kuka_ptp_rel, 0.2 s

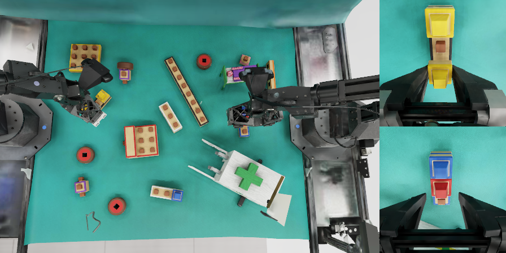R joints -5 -7 50 2 48 80, 15 -229 55, -2 -2 -100, 8 -100 1, 48. L joints 13 -10 56 0 44 -39, 48 264 40, 0 1 -100, -61 -80 -1, 30. Camera -145 -12 826, 18 -5 -98, 0 -100 5

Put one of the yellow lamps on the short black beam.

R: GRIP(48.0)
L: PTP_REL {A1 -0.03, A2 0.15, A3 0.09, A4 0.00, A5 -0.24, A6 -0.02}
L: GRIP(0.0)
